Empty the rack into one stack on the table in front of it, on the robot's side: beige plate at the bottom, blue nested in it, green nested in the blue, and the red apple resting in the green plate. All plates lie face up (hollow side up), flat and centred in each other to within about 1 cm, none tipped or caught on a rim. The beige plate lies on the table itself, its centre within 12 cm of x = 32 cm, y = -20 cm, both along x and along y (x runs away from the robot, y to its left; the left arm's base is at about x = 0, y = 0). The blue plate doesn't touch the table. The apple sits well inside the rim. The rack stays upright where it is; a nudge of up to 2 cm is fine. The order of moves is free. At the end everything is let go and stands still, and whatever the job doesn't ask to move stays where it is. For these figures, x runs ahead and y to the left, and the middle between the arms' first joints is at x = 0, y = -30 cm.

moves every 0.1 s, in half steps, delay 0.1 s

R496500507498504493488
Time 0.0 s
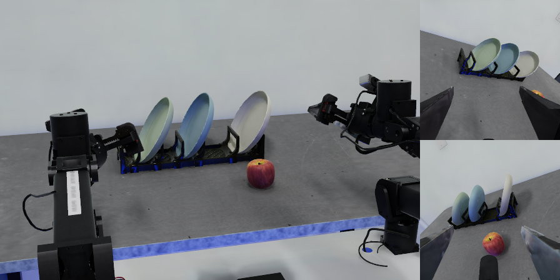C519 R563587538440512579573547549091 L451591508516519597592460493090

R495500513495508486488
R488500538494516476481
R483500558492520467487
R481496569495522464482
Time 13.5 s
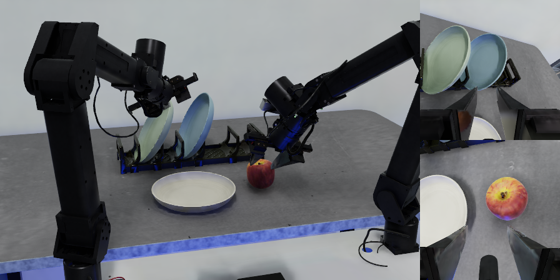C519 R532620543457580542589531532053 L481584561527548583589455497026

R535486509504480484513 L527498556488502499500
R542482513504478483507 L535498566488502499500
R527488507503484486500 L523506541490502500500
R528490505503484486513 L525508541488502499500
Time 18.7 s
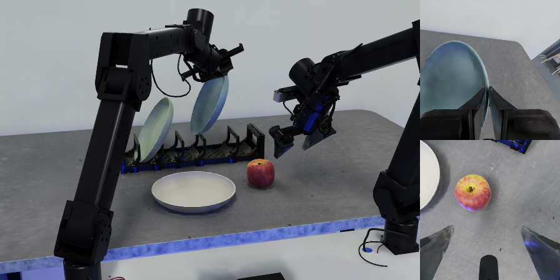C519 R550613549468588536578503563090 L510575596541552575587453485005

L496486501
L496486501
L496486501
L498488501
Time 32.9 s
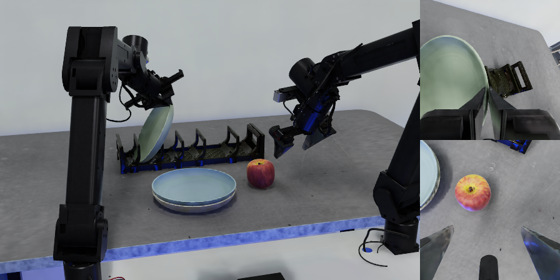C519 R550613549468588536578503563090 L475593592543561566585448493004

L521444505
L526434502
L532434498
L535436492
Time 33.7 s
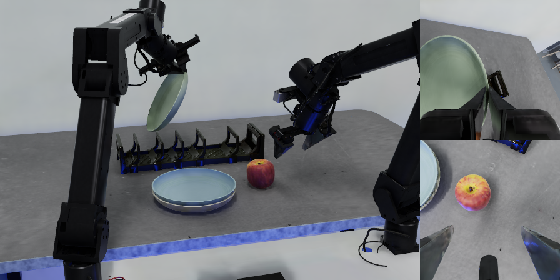C519 R550613549468588536578503563090 L484573593543560567585449492004

hold
hold
hold
hold
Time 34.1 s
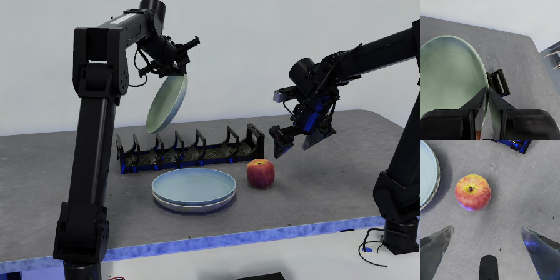C519 R550613549468588536578503563090 L484573592542561567586449493004

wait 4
L509502482501506504496
L516506463501510511496
L524510444505516520496
L532512438510522525496
L524510454509518521496
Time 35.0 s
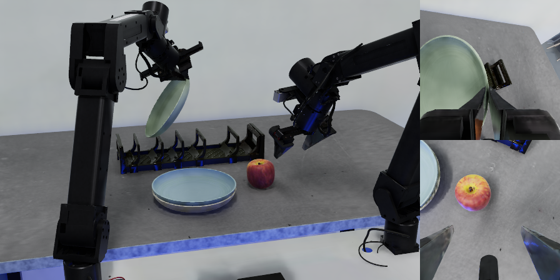C519 R550613549468588536578503563090 L487576584542565564588455487004

L518516455509518523496
L518524447508520527496
L515518456507516522496
L521518456509518521496
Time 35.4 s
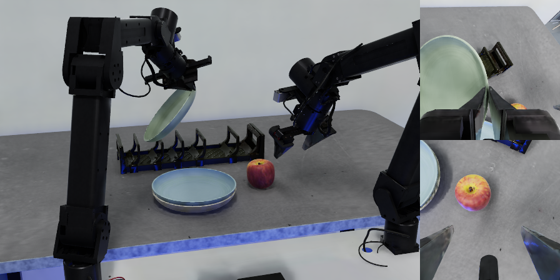C519 R550613549468588536578503563090 L491580574541569560591468475004

L519526447511518523496
L514524454509516521496
L518522455509518521496
L519526449509520523496
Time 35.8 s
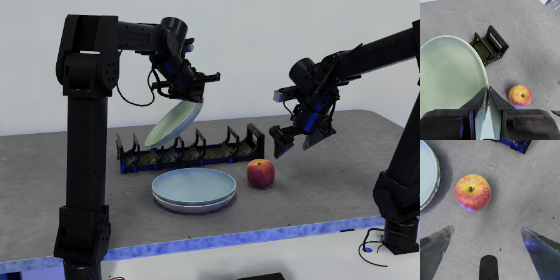C519 R550613549468588536578503563090 L495585565539572558591479463004

L514526452507516522496
L515526450507516520496
L514530446509518523496
L512526452509516521496
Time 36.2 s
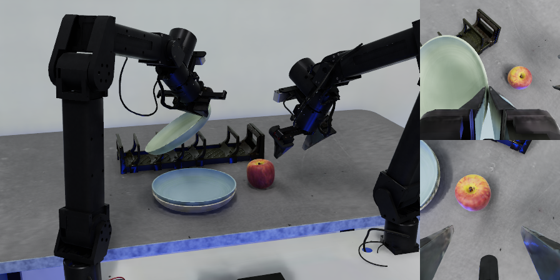C519 R550613549468588536578503563090 L498591554537575555588492453004

L512528452509518521496
L512530445511520523496
L510526453509516521496
L510526453509518523496
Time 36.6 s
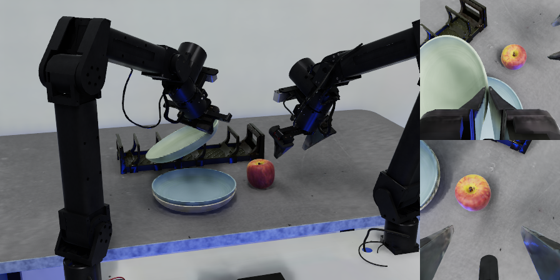C519 R550613549468588536578503563090 L501598543533578553581505442004

L509530449508520525496
L504524458507516520496
L505526456507516522496
L504532450510520525496
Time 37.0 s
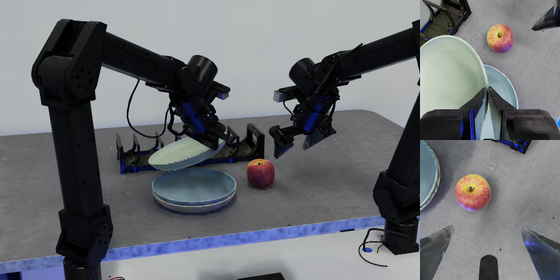C519 R550613549468588536578503563090 L504604534529581552572517433004

L501526461507516520496
L500524469508514518496
L497524470509514521496
L499526465507516520496
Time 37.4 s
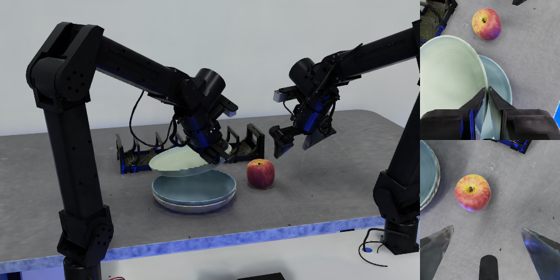C519 R550613549468588536578503563090 L504610526525582551562528426004

L497512481505510512496
L495510488506506510496
L495514488506506510496
L495518488503508511496
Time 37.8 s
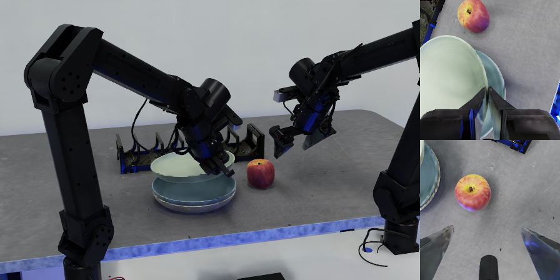C519 R550613549468588536578503563090 L504613522522583551554533423004

L496514491504506509496
L496510493506506508496
L496512491504506507496
L496512493504504507496
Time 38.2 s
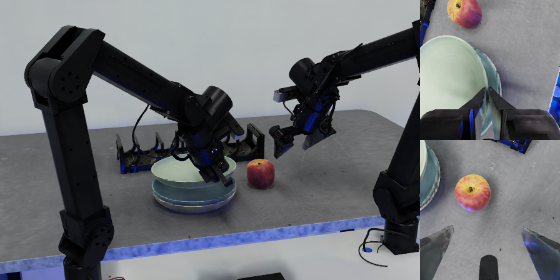C519 R550613549468588536578503563090 L504616520520584551548537421004

L496510493504504507496
L495506495502502507496
L494504499
L494502499
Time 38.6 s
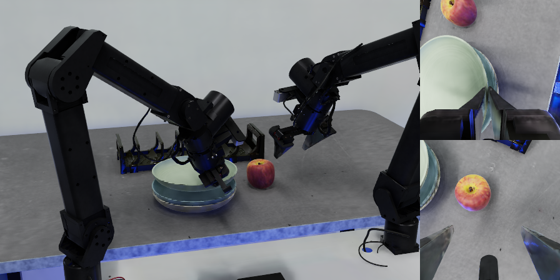C519 R550613549468588536578503563090 L504618519519584551546539420004

L494500499
L494500499
L496500499
L496500499
hold
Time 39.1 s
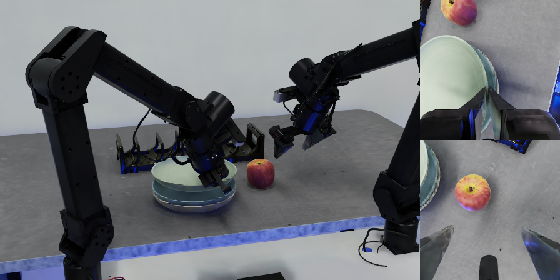C519 R550613549468588536578503563090 L504618519518584552545539420004

hold
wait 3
L501504502502500499496
L501506504
L504514507503500497496
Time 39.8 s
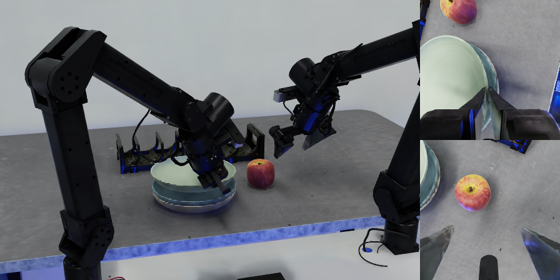C519 R550613549468588536578503563090 L503619519518584552545540420004

L504518507
L505516505
L505512505
L505512503
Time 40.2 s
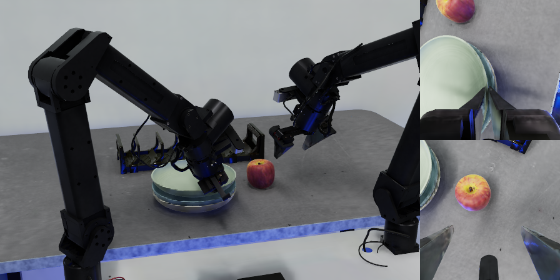C519 R550613549468588536578503563090 L504622519518583553545541420004

L503514503
L503514503
L503514503
L501508502
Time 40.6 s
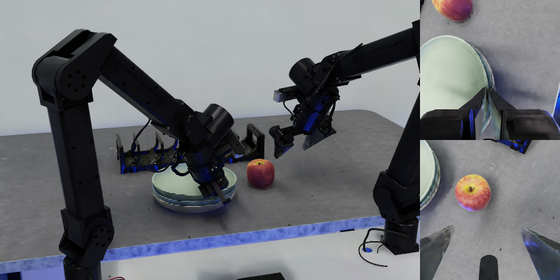C519 R550613549468588536578503563090 L504624519518583553545541421004

L501504502
L502504500
hold
hold
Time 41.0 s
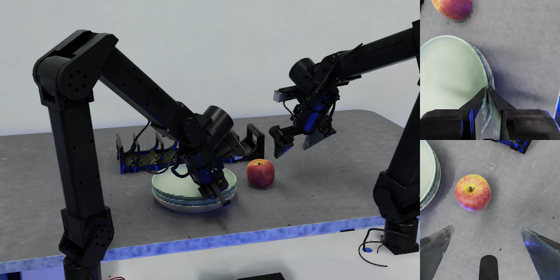C519 R550613549468588536578503563090 L504625519518583553545541421004

hold
R480504505500494500500 L502500500500500498514
R462510511500488500500 L500496500500500500507
R447520524501484502500 L499492498500500502506
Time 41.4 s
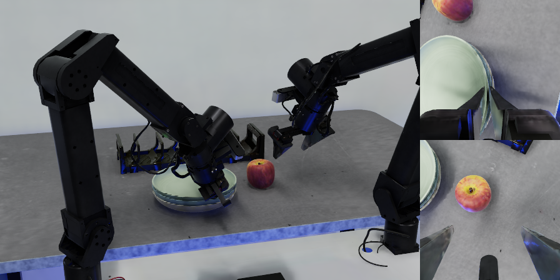C519 R548614550468588535577503564090 L504625520519582554546541421009

R439528530501484502500 L500490494
R441526529501486502500 L501488494
R454538528501492502500 L503476488
R464554528 L502464482
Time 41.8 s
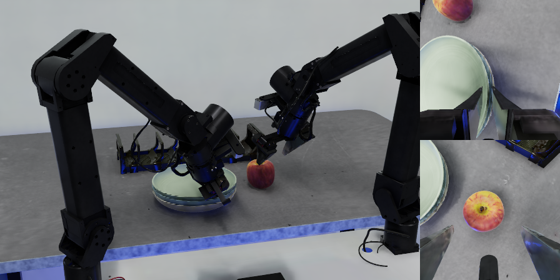C519 R538620555465588532571503570090 L504623519518583553545541421012

R479540517 L503472486
R483532512 L480470483500492500500
R482532514 L459460473498486500500
R485530511 L439464472498482500500
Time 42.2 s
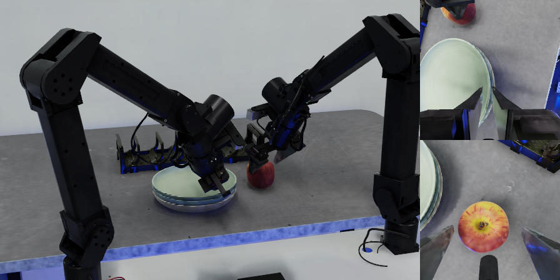C519 R535627559464588532570503571090 L503617516518582554547542422012

R490518506 L426482473498482501500
R493510502 L429494480497484503500
R496508499 L428494482497486503500
R497506497 L426492482498486501500
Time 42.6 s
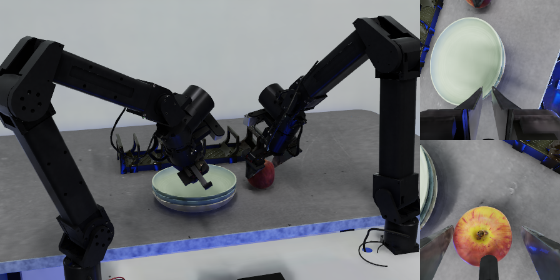C519 R533630560464588532570503571090 L490612512513582556554542427012

R497504497 L433494479498488501500
R499504498 L433496479498490501500
R499506498 L433496479498490501500
R499504498 L439496481498490501500
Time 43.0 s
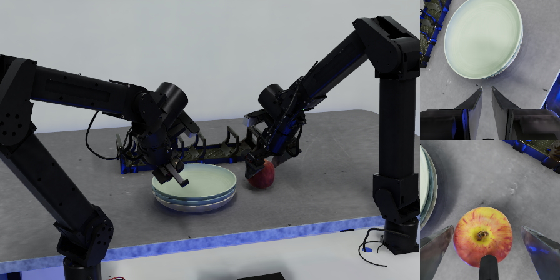C519 R533631560464588532570503571090 L477610509507581558561542433012

L465498485498494501500
L470500486496496501500
L470500488496494499500
L469500490498494500500
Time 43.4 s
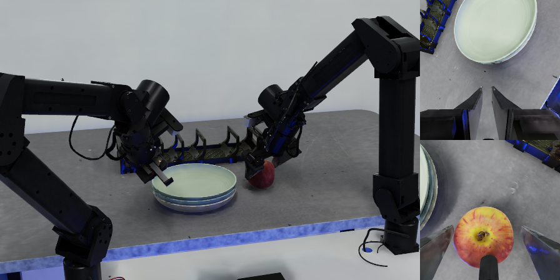C519 R533631560464588532570503571090 L469609508503581558565542437012

L476502490
L480502491498498500500
L485502492498498500500
L485502492498498500500
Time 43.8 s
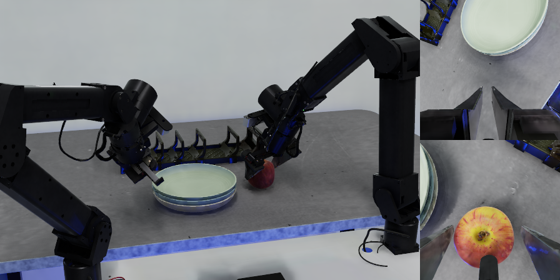C519 R533631560464588532570503571090 L464608507501581558567542439012

L485500492498498500500
L486500490498498500500
L492502492
L498502493
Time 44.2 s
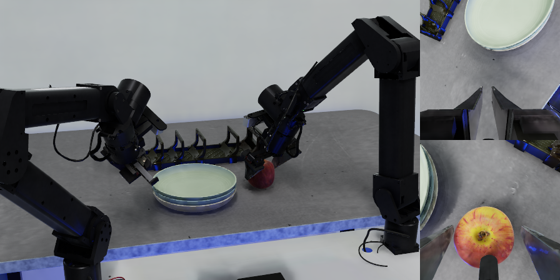C519 R533631560464588532570503571090 L461608506500581558568542441012

L501502496
L501500496
L501500496
L501502496
hold
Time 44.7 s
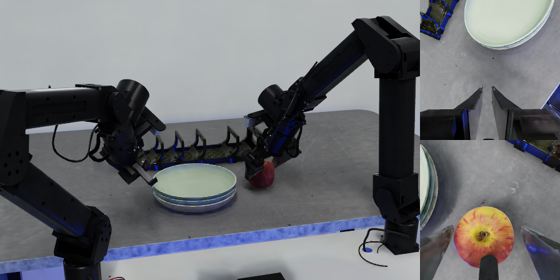C519 R533631560464588532570503571090 L461608506500582558568542440012

hold
hold
R500500500500500500460
R500500500500500500460
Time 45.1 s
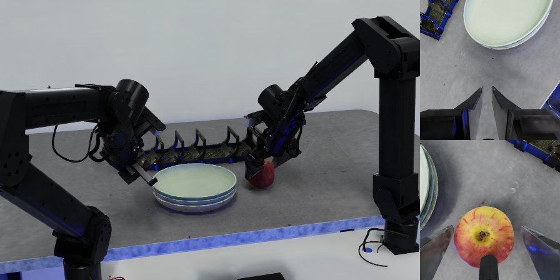C519 R533631560464588532570503571083 L461608506500582557568542440012

R500500500500500500460
R500500500500500500460
R500500500500500500460
R500500500500500500460
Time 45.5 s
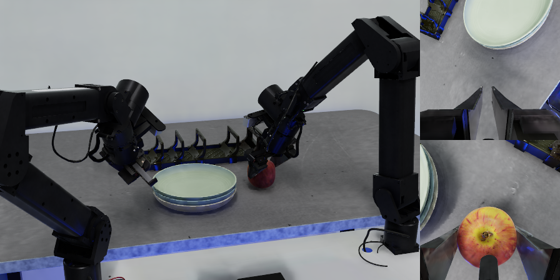C519 R533631560464588532570503571067 L461609506500582557568542440012

R500488500
R500476500
R498454500
R496438499
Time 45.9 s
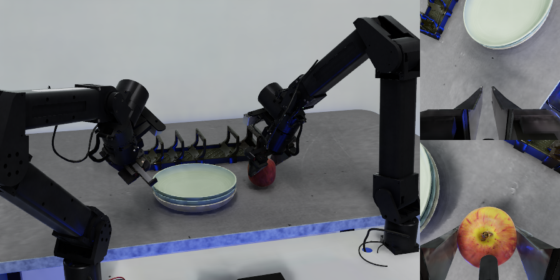C519 R533629560464588531570503571067 L461609506500582557568542440012

R493434494
R492438492
R496462493
R503486497
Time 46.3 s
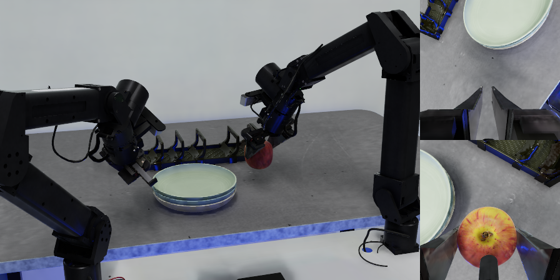C519 R530617560462587531569504572067 L461609506500582557568542440012

R504498499
R504498501
R503496503
R503496503
R501496502
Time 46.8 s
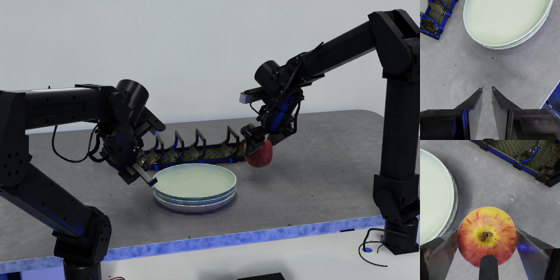C519 R530617559463588531569504572067 L461609506500582557568542440012

R501496502
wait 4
R484492492
R467482485
R444482476
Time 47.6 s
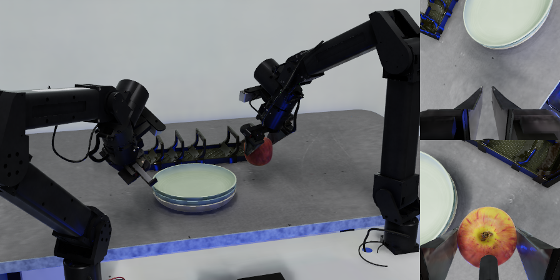C519 R529615559464587532570503571067 L461609506500582557568542440012

R436490469
R443496471
R443498471
R439502470
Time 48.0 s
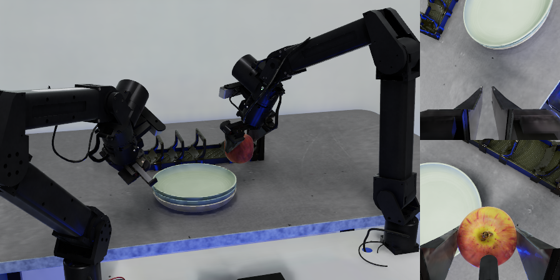C519 R517612554463587531569503572067 L461609506500582557568542440012

R441504471
R441512473
R438516474
R444518476
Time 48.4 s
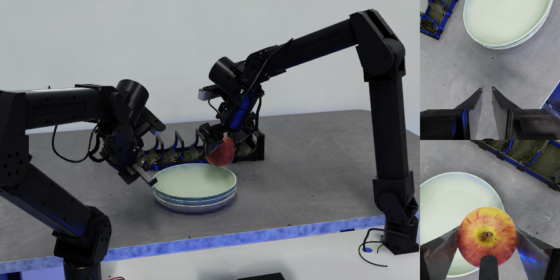C519 R505612548463587531569503572067 L461609506500582557568542440012

R447530474
R448542477
R455542482
R473538491
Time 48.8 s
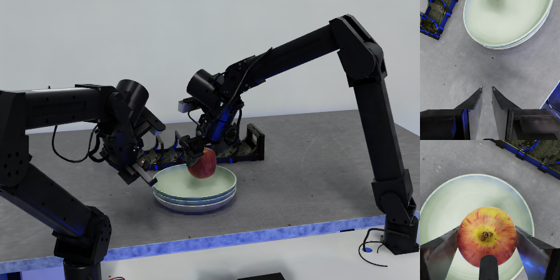C519 R495618543464588531569503572067 L461609506500582557568542440012

R490538500
R497534503
R500530502
R500518502
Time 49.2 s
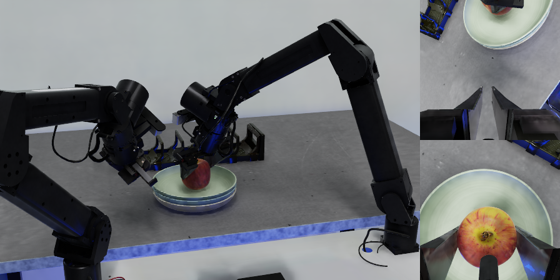C519 R493624542464588531569503572067 L461609506500582557568542440012

R500514502
R502514500500500498525
R504514499500500498525
R504514499501500496520
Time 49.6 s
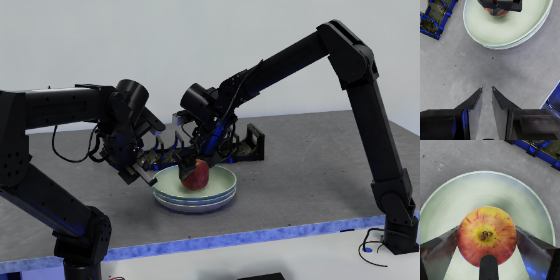C519 R492625542463587532569504572078 L461609506500582557568542440012

R502510500
R502506500
hold
hold
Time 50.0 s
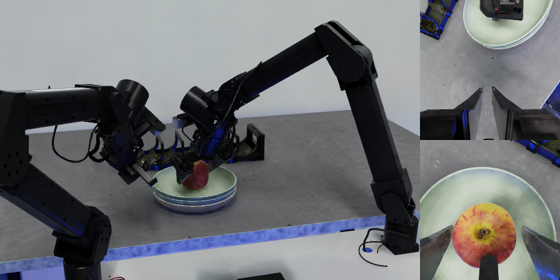C519 R493626542464588532570502572090 L461609506500582557568542440012

R503482495
R509462490
R517430484
R520406478
R527396476
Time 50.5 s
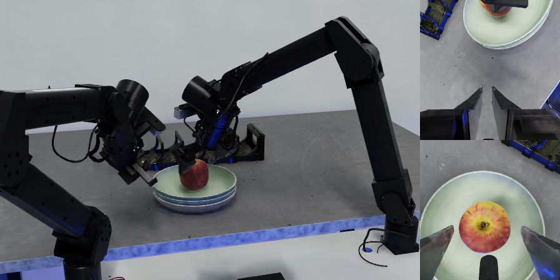C519 R494617541464587532569502572090 L461609506500582557568542440012

R532394473
R523436481
R515480489
R507504496
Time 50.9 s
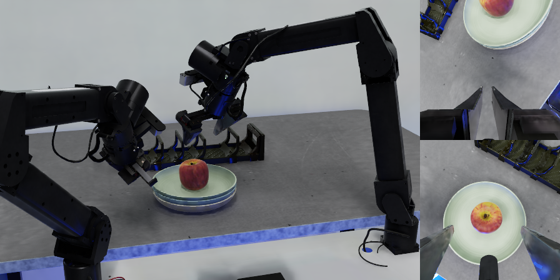C519 R497600537463587533569502572090 L461609506500582557568542440012

R505504497
R502502499
hold
hold
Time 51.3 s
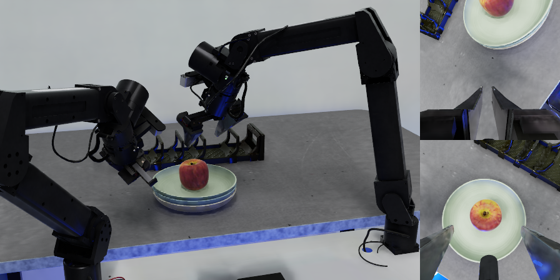C519 R498601537464587532569502572090 L461609506500582557568542440012

hold
hold
hold
hold
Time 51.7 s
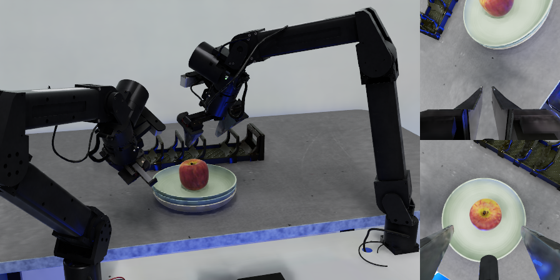C519 R498601537464588532570502572090 L461609506500582557568542440012

hold
hold
hold
hold
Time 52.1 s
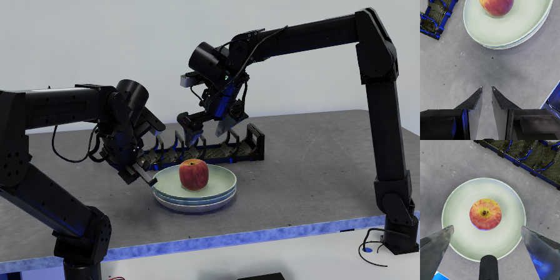C519 R498601537464588532570502572090 L461609506500582557568542440012

hold
hold
hold
hold
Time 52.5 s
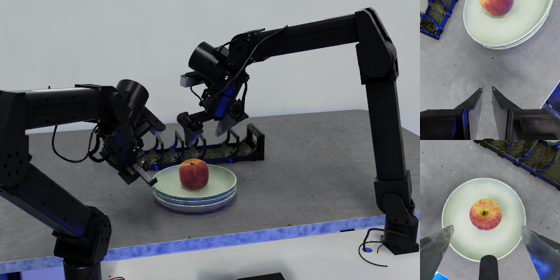C519 R498601537464588532570502572090 L461609506500582557568542440012

done
